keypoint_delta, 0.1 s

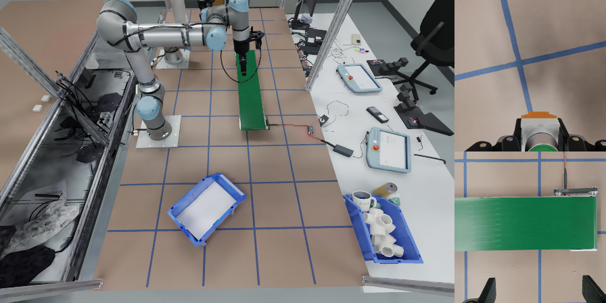R 78 679 895, 12 99 1, 2 0 -100, 89. L -208 896 1817, 0 100 0, -21 0 -98, 37. Camera 1013, -1 86 51, 100 1 0

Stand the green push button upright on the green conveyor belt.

L500496501503499516497499485
